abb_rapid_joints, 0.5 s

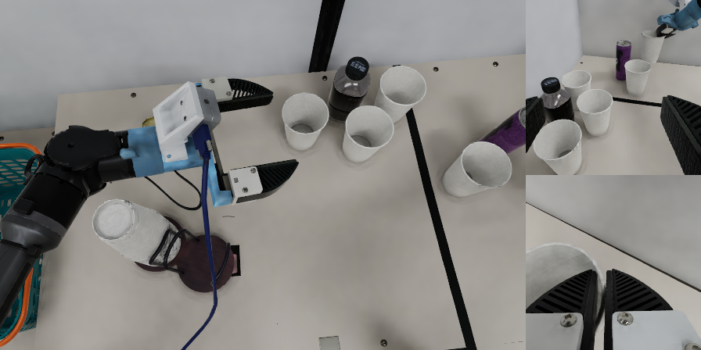R joints -53 86 -61 12 25 0, 276 -619 161, 49 -53 -70, -83 -53 -18, 7. L joints -23 104 -86 -83 58 97, 375 -78 277, 16 -96 -23, -99 -17 1, 95. Camera 166 -40 720, 32 -3 -95, -11 -99 -1
T_ROB_R: MoveAbsJ [-53.4,85.5,-60.6,11.7,24.5,0.3], vmax, fine, tool0;
T_ROB_R: g_MoveTo 6.6;
T_ROB_L: MoveAbsJ [-23.4,104.0,-86.0,-83.2,57.5,97.2], vmax, fine, tool0;
T_ROB_L: g_MoveTo 95.0;

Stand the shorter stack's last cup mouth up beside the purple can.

T_ROB_R: MoveAbsJ [-53.0,85.8,-59.8,11.5,24.1,0.0], vmax, fine, tool0;
T_ROB_R: g_MoveTo 0.0;
T_ROB_L: g_MoveTo 95.6;
